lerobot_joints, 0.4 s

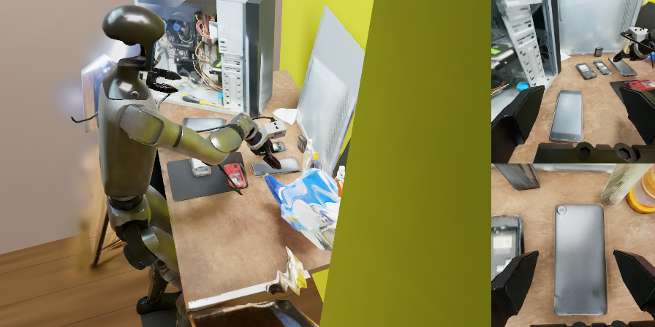R joints -69 -14 56 34 99 19 -61, 384 -27 39, 60 -7 -80, -14 -99 -2, 81. L joints 9 19 78 -40 -16 51 -83, 165 279 177, 90 -35 -25, -35 -94 4, 82. Camera -72 -1047 917, 26 73 -63, 94 -34 -1
{"right_j1.pos": -69.4, "right_j2.pos": -13.5, "right_j3.pos": 55.6, "right_j4.pos": 34.3, "right_j5.pos": 98.7, "right_j6.pos": 19.1, "right_j7.pos": -60.9, "right_grip.pos": 99, "left_j1.pos": 9.0, "left_j2.pos": 18.8, "left_j3.pos": 77.7, "left_j4.pos": -40.5, "left_j5.pos": -15.7, "left_j6.pos": 50.6, "left_j7.pos": -83.1, "left_grip.pos": 100}

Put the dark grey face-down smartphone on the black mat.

{"right_j1.pos": -67.9, "right_j2.pos": -9.3, "right_j3.pos": 58.6, "right_j4.pos": 44.4, "right_j5.pos": 94.7, "right_j6.pos": 15.6, "right_j7.pos": -53.5, "right_grip.pos": 100, "left_j1.pos": 9.0, "left_j2.pos": 18.8, "left_j3.pos": 77.7, "left_j4.pos": -40.5, "left_j5.pos": -15.7, "left_j6.pos": 50.6, "left_j7.pos": -83.1, "left_grip.pos": 100}
